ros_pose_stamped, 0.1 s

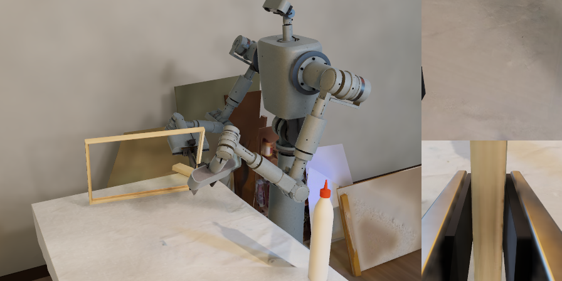R 414 50 146, 2 93 -37, 100 -2 0, 12. L 460 246 148, -1 -72 -69, -97 -17 19, 66. Camera 945 1679 875, -32 -88 -34, -94 34 0
right_pose: {position: {x: 0.4144, y: 0.0498, z: 0.1462}, orientation: {x: -0.590, y: -0.580, z: -0.402, w: 0.392}}
right_gripper: {position: 0.0123}
left_pose: {position: {x: 0.4600, y: 0.2457, z: 0.1483}, orientation: {x: 0.728, y: -0.562, z: 0.237, w: 0.313}}
left_gripper: {position: 0.0665}

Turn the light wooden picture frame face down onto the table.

right_pose: {position: {x: 0.4241, y: 0.0512, z: 0.1522}, orientation: {x: -0.562, y: -0.556, z: -0.435, w: 0.431}}
right_gripper: {position: 0.0000}
left_pose: {position: {x: 0.4607, y: 0.2367, z: 0.1573}, orientation: {x: 0.693, y: -0.587, z: 0.268, w: 0.322}}
left_gripper: {position: 0.0646}
